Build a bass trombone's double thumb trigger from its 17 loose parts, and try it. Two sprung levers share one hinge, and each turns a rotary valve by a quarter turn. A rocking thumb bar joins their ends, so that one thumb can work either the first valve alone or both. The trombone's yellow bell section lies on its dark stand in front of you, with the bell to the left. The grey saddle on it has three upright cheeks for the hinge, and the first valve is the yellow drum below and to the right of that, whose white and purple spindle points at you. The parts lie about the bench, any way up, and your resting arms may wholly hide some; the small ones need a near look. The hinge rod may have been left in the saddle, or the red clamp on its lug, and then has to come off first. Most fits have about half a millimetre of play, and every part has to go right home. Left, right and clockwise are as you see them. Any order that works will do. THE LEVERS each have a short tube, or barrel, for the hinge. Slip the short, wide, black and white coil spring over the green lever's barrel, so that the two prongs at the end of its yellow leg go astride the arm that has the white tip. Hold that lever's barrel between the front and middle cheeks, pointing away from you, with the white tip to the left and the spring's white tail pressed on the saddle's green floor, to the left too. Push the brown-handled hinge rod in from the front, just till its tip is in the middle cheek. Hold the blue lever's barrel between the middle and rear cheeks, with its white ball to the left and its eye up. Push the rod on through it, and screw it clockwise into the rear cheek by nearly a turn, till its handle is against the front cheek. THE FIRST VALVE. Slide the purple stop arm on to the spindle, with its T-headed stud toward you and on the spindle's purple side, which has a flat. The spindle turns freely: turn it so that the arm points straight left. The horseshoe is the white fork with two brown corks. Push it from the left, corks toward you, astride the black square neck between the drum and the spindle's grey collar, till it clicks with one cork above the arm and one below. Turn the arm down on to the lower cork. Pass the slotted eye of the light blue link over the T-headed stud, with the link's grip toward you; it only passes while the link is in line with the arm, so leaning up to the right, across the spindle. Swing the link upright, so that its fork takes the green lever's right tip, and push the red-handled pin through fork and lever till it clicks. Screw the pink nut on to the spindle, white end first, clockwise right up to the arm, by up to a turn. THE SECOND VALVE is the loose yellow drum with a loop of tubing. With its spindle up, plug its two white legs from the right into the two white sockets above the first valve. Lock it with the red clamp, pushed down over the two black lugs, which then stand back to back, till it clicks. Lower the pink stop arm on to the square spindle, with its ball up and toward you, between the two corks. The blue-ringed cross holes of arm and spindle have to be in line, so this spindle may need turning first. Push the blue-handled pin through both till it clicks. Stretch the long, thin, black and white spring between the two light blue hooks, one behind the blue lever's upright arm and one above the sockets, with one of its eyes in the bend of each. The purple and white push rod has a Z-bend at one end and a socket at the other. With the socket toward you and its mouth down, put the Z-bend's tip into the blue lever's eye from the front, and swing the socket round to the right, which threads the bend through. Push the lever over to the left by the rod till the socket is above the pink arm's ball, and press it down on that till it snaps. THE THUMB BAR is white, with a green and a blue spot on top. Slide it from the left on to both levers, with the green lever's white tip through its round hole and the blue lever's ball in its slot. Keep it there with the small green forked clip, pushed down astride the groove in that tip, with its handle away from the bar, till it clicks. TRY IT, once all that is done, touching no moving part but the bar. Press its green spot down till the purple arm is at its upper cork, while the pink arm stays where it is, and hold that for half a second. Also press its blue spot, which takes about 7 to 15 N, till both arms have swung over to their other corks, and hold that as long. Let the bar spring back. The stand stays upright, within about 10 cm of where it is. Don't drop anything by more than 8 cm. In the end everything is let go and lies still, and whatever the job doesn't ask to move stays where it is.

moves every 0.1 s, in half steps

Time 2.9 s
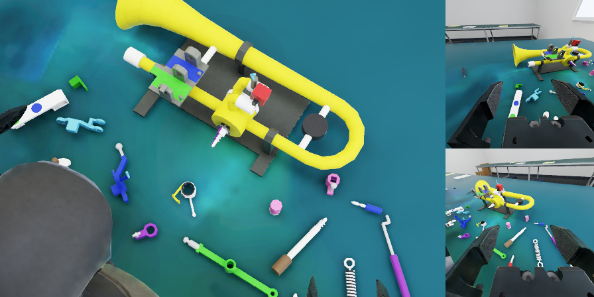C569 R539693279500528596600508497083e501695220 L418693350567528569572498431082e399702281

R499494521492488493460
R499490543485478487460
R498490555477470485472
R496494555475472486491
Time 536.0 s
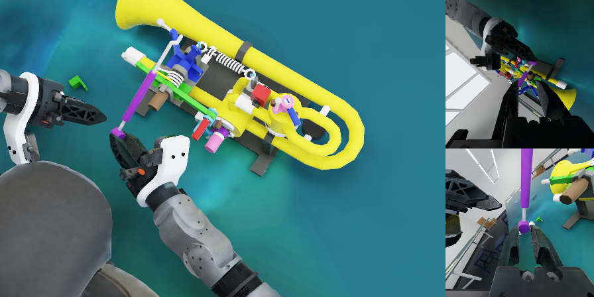C569 R458700334441504581562565543017e516700261 L456688333573568510438558553028e392673311

L520488513542508517500
L521488514544508516500
L521490514541506515500
L522490513541506515500
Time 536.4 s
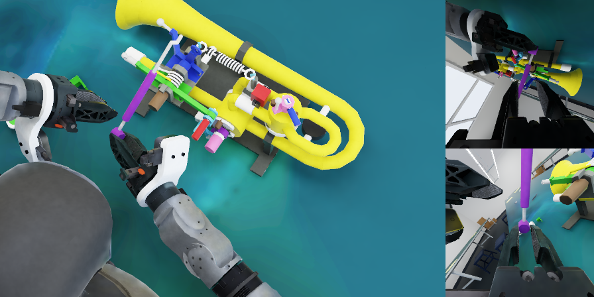C569 R458700334441504581562565543017e516700261 L460685335568570524438537569028e395672315

L520490513541506515500
L517492512536506513500
L513494512528504511500
L508496507517500507500
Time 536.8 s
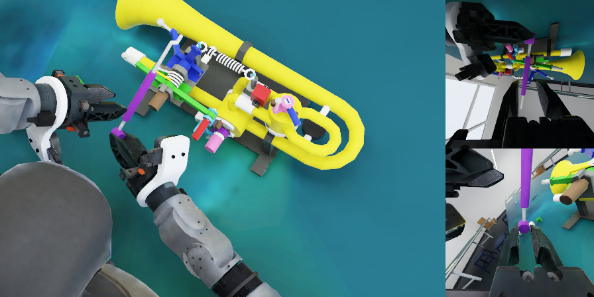C569 R458700334441504581562565543017e516700261 L462684337564568535439518577028e398670318

L506496508516500505500
L508494507518502504500
L512490510521502507500
L511492508522504509500
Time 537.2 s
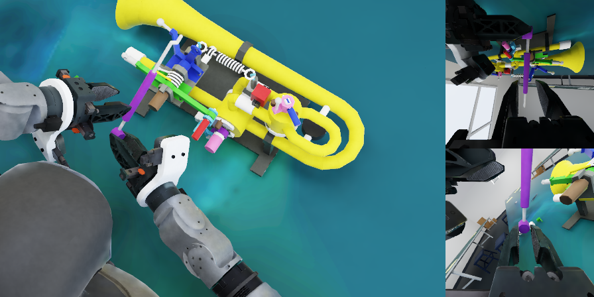C569 R458700334441504581562565543017e516700261 L464683338563567540440508579028e400670319

L508494507517502507500
L503498505508500503500
L500498504
L500496504
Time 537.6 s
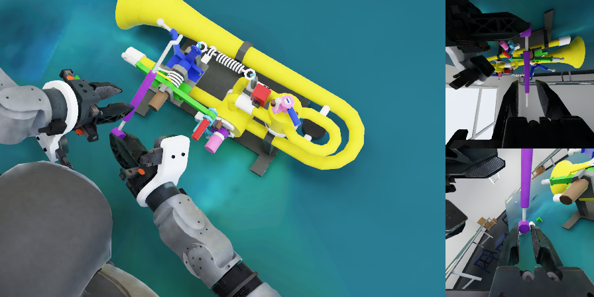C569 R458700334441504581562565543017e516700261 L465683338562566543441504580028e401670320

L500496504
L500496504
L501496502
hold
hold
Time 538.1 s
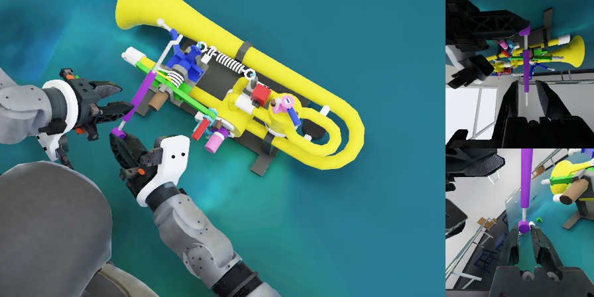C569 R458700334441504581562565543017e516700261 L465683338562566543441503580028e401670320

hold
hold
L508510507
L513516513499496498500
L516518519
